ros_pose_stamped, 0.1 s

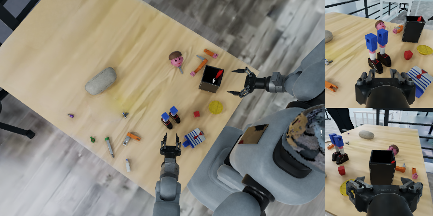R 243 -260 100, 82 28 -50, 32 -95 0, 101. L 327 97 69, 41 -70 -59, -86 -50 0, 43. Camera 251 250 1356, 14 -18 -97, -82 -57 -1
right_pose: {position: {x: 0.2428, y: -0.2602, z: 0.0998}, orientation: {x: -0.854, y: -0.141, z: -0.493, w: 0.083}}
right_gripper: {position: 0.1010}
left_pose: {position: {x: 0.3271, y: 0.0971, z: 0.0690}, orientation: {x: 0.772, y: -0.444, z: 0.395, w: 0.225}}
left_gripper: {position: 0.0430}

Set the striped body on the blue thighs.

right_pose: {position: {x: 0.2464, y: -0.2586, z: 0.0927}, orientation: {x: -0.855, y: -0.138, z: -0.494, w: 0.082}}
right_gripper: {position: 0.1016}
left_pose: {position: {x: 0.3272, y: 0.0971, z: 0.0690}, orientation: {x: 0.772, y: -0.445, z: 0.395, w: 0.225}}
left_gripper: {position: 0.0427}
